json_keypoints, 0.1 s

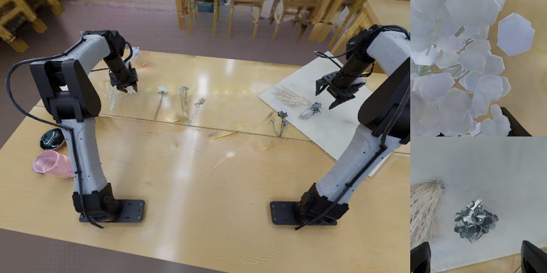R 402 -459 104, 1 -5 -100, -92 -40 1, 73. L 495 342 52, 9 2 -100, 30 -95 0, 34. Camera -32 2 617, 46 1 -89, 1 -100 -1
{"right": {"points": [399.8, -453.0, 224.3, 444.2, -441.0, 104.1, 358.8, -477.9, 104.9]}, "left": {"points": [484.3, 338.7, 171.2, 503.0, 315.9, 51.8, 486.6, 367.3, 51.6]}}

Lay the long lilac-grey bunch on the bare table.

{"right": {"points": [399.9, -452.8, 224.4, 444.3, -440.9, 104.2, 358.8, -477.9, 105.0]}, "left": {"points": [485.2, 336.3, 142.2, 494.5, 329.4, 22.3, 488.7, 348.6, 22.4]}}
